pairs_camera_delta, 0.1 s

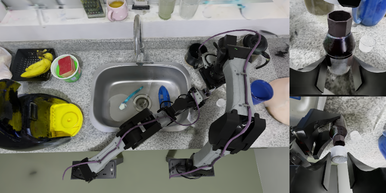R 307 -42 737, 4 23 97, 92 -39 5, 32. L 310 -8 845, 87 -47 12, 48 83 -29, 47. Camera 1001, -1 -32 -95

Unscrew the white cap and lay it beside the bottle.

R: position x=+0 y=-1 z=+2 rotation rx=+0.3 ry=-0.1 rz=+0.6 grip=-32 | L: position x=-1 y=+0 z=+1 rotation rx=-0.4 ry=-0.5 rz=+0.1 grip=-45
